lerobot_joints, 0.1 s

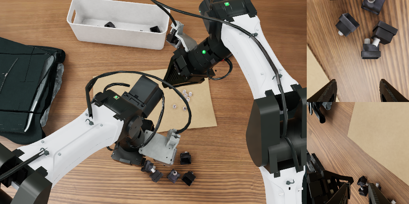R joints 15 135 123 -82 -45 -14, 401 -25 157, -22 67 -71, 35 -62 -70, 22. L joints -36 103 68 -50 7 70, 262 43 78, 0 -15 -99, -96 26 -4, 46. Camera 6 -7 910, 42 2 -91, 1 -100 -2
{"right_j1.pos": 15.0, "right_j2.pos": 134.8, "right_j3.pos": 123.2, "right_j4.pos": -82.4, "right_j5.pos": -45.1, "right_j6.pos": -13.8, "right_grip.pos": 24, "left_j1.pos": -35.9, "left_j2.pos": 103.3, "left_j3.pos": 67.9, "left_j4.pos": -50.1, "left_j5.pos": 6.9, "left_j6.pos": 70.3, "left_grip.pos": 50}

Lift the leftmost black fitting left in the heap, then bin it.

{"right_j1.pos": 15.0, "right_j2.pos": 134.8, "right_j3.pos": 123.2, "right_j4.pos": -82.4, "right_j5.pos": -45.1, "right_j6.pos": -13.8, "right_grip.pos": 25, "left_j1.pos": -36.6, "left_j2.pos": 103.2, "left_j3.pos": 64.9, "left_j4.pos": -49.3, "left_j5.pos": 9.0, "left_j6.pos": 69.0, "left_grip.pos": 50}
